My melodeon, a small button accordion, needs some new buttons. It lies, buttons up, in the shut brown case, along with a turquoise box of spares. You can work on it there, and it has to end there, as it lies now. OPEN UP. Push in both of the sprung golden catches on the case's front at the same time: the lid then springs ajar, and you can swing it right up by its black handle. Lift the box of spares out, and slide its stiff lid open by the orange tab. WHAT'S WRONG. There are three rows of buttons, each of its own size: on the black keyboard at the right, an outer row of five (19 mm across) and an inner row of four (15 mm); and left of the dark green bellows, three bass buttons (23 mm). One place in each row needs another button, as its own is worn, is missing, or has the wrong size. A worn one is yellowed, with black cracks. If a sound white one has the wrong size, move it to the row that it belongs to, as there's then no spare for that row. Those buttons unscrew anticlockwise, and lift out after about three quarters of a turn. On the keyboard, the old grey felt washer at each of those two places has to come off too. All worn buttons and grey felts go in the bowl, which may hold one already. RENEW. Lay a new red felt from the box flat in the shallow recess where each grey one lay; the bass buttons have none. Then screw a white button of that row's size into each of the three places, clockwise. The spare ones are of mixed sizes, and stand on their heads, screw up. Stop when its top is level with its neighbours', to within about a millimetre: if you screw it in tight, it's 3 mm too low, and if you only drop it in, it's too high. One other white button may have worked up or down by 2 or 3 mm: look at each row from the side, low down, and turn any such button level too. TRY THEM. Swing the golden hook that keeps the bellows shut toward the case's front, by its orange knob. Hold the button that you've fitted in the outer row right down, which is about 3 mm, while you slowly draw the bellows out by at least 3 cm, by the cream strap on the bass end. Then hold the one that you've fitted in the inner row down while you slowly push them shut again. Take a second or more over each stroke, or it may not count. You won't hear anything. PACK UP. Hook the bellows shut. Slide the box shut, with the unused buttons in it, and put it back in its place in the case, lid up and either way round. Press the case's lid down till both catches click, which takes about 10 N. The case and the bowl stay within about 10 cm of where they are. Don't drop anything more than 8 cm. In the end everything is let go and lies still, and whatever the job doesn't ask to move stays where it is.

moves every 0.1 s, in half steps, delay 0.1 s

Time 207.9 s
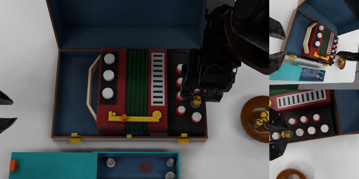C569 R528694319499600500599501485018e569566280 L440677307570568521530499405029e366592221

R500484500e487478496
R498486498e485478496
R500486500
R500486498
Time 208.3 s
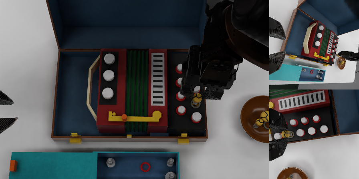C569 R528692319499600500599501485018e568564280 L440677307570568521530499405029e366592221

R500488500
R500488500
R500486498
R500486500
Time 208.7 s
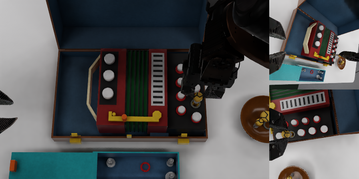C569 R528690319499600500599501485018e568563279 L440677307570568521530499405029e366592221

R498490500
R498494500
R498496498
R498496498
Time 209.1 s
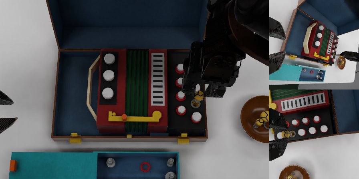C569 R528689319499600500599500485018e569562279 L440677307570568521530499405029e366592221

R498496500
R498496500
hold
hold
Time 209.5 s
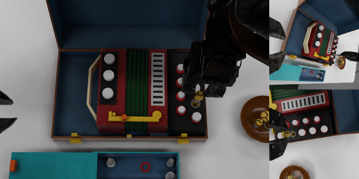C569 R528688319499600500599501485018e570561279 L440677307570568521530499405029e366592221

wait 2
R526500496500514500490
R549502490500526500490
R572504484500534498490
R574504480500536498490
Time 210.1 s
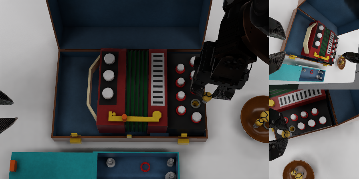C569 R535688318499600500595501469018e574559277 L440677307570568521530499405029e366592221

R548502486500520498490
R546504487500520498490e514484488
R561506486500530500490e522484484
R551504490500522498490
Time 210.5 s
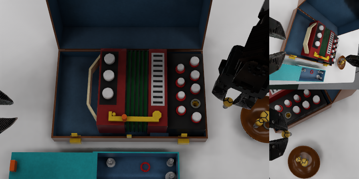C569 R544689315499600501589501454018e580557274 L440677307570568521530499405029e366592221

R549506490500522500490
R559506487500530500490
R549506488500522498490
R545508489500520500490
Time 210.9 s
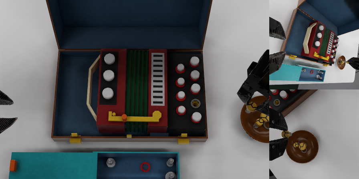C569 R555690313500600501579500439018e586556271 L440677307570568521530499405029e366592221

R551510488500526500490e547512478
R551510488498524500490e547516478
R531514489498518502490
R527516492500518500490
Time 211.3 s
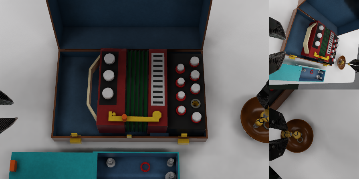C569 R564691312500600500568501427018e593558267 L440677307570568521530499405029e366592221

R529518491500516498490
R523516490500512500490e530522487
R519514493500510500490e534524486
R509510492498508502490
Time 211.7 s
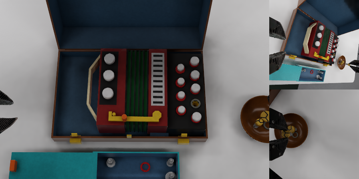C569 R569694311500600501560500420018e597560266 L440677307570568521530499405029e366592221

R502510498
R502514500
R500510500
R498510502
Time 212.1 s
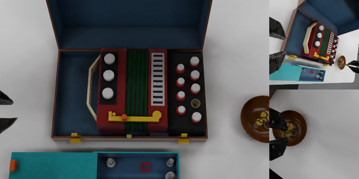C569 R570696309500600500558500419018e599563265 L440677307570568521530499405029e366592221

R499512504
R500510502e506514499
R502504502e508510497
hold
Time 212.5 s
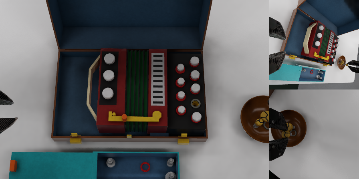C569 R570698310500600500558500419018e599564265 L440677307570568521530499405029e366592221

hold
hold
R500502500500500500514
R500502500500500500508
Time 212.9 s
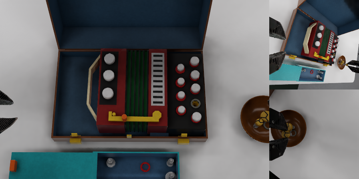C569 R570698310499600500559500419019e600565265 L440677307570568521530499405029e366592221

R500500500500500500506
hold
hold
hold
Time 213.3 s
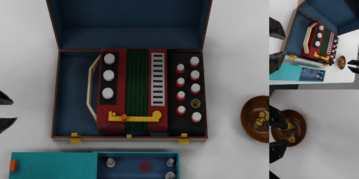C569 R570698310499600500559500419025e600565265 L440677307570568521530499405029e366592221

R492490503
R485478504
R459478509
R439482512500500500500
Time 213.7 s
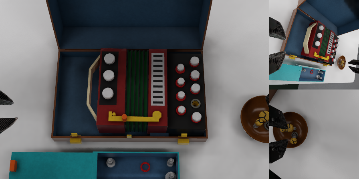C569 R568696311500600500558500418025e599563266 L440677307570568521530499405029e366592221

R427488512
R427492510500502500500
R427494510
R425494510
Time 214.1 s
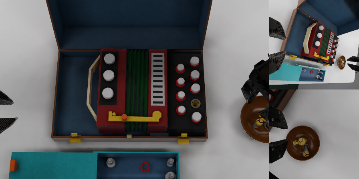C569 R554693314500600501556501417025e592563270 L440677307570568521530499405029e366592221

R425496512500500500500
R431496513
R451498508498500500500
R461502506
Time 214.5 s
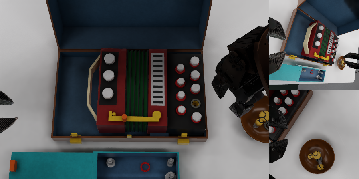C569 R539692317500600501556501417025e583564275 L440677307570568521530499405029e366592221

R463506508500502500500
R462506506
R470506505
R476504502
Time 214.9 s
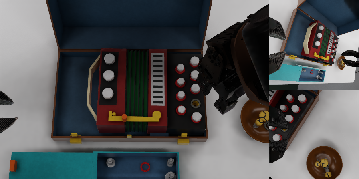C569 R533692318500600501555501417025e578565277 L440677307570568521530499405029e366592221

R482504501
R484504503
R484504503500502498500
R484502501
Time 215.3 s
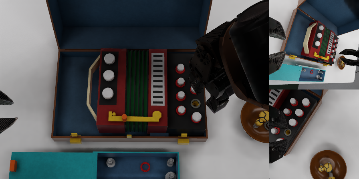C569 R530693319500600501555501417025e576567278 L440677307570568521530499405029e366592221

R484502501e501516504
R492502499e508516501
R495504497
hold
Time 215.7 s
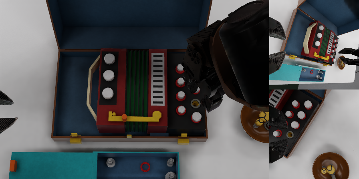C569 R528693319500600501555501416025e575569279 L440677307570568521530499405029e366592221

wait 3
R500506498
R498510498
R498518500
R498522500
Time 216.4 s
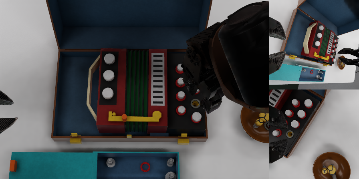C569 R528695319500600501555500416025e575570280 L440677307570568521530499405029e366592221

R498520498
R500514498
R502512500e508516501
R502514500e508520501
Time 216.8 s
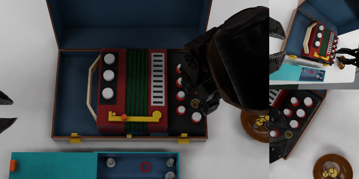C569 R528698319501600501555500417025e575572280 L440677307570568521530499405029e366592221

R500516498
R498510498
R498506500
R498506500
